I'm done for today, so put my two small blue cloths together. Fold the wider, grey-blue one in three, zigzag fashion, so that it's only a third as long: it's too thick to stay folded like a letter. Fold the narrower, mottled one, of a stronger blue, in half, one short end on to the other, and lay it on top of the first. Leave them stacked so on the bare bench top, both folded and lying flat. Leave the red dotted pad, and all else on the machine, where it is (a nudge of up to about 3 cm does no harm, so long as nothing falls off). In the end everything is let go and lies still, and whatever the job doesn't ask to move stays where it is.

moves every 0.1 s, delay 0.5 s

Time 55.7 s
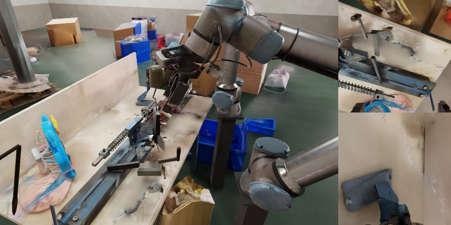C531 R467647576445581520424442528009 L498580384453588502497501400087

R514519499497500490491
R514520499497500490491
R511516499497500492491
R502509500497499491491
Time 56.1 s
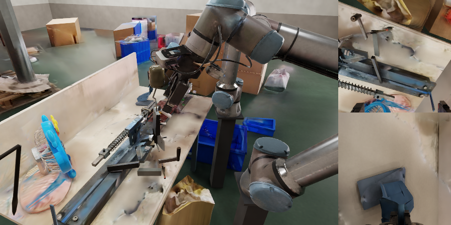C531 R471650575451586517420448530009 L498580384453588502497501400087

R494503501497499491491
R486499502496499489491
R481497502496500488491
R480496503496500488491
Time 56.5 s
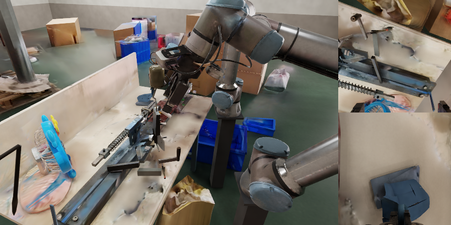C531 R474655575458590515416456531009 L498580384453588502497501400087

R479498503496500489491
R478501503496500489491
R478503503496500490491
R477505503496500490491
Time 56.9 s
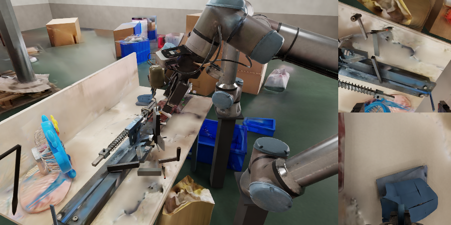C531 R473656575465593512413463532009 L498580384453588502497501400087

R477506503496500490491
R480506503497500491491
R481508502497500492491
R482511502498500493491
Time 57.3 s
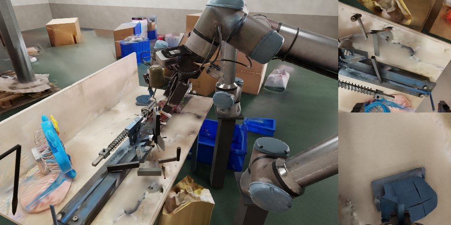C531 R468656576475596509410473533009 L498580384453588502497501400087

R482513502498500493491
R482515502498500493491
R482515503498500493491
R482516503498500494491
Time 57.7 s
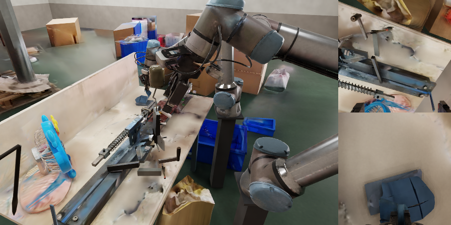C531 R463657577483598506408482534009 L498580384453588502497501400087

R486512502498500495491
R487514502498500495491
R488515501498500495491
R489518501498500495491
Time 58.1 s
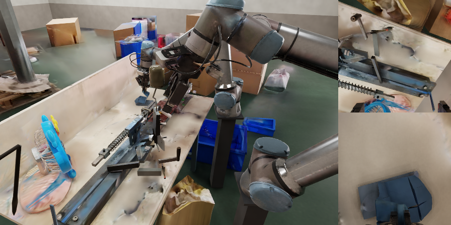C531 R459660577488599504407488534009 L498580384453588502497501400087

R489519501498499495491
R489519501498499495491
R490518501498499495491
R493513501499500496517
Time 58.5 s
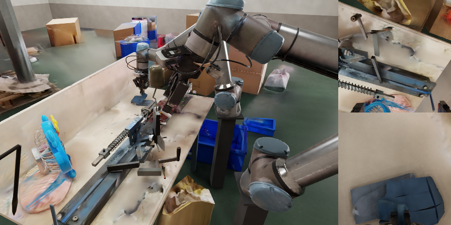C531 R455664578493600502406493535009 L498580384453588502497501400087

R495509501499500497517
R497505501500500499517
R498502500500500499517
R499501500500500500510
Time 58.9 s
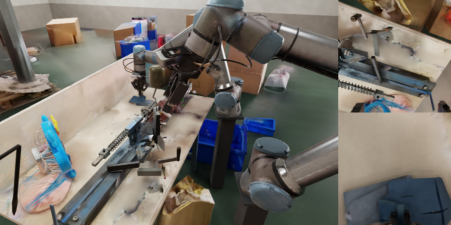C531 R453668578497600500406497535009 L498580384453588502497501400087

hold
hold
hold
hold
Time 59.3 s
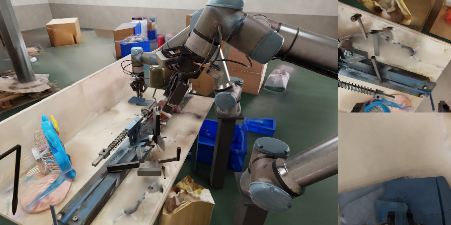C531 R451671578500600500406500535021 L498580384453588502497501400087

hold
hold
hold
R500494500500500500540
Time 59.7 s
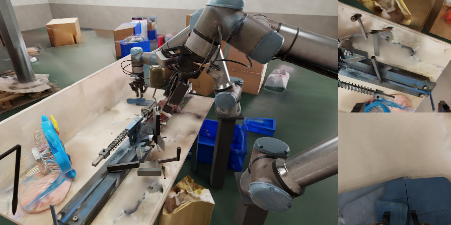C531 R451671578500600500406500535026 L498580384453588502497501400087

R500488500500500500540
R500482500500500500540
R500477500500500500540
R500475500500500500540
R500474500500500500534
R500476500500500500522
R500482500500500500522
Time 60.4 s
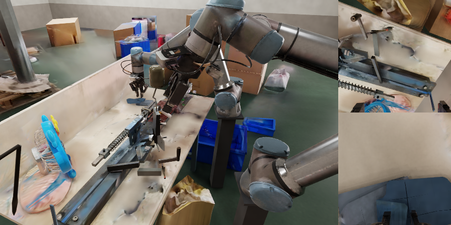C531 R451670578500600500406500535032 L498580384453588502497501400087

R500487500500500500513
R500492500
R500495500
R500497500
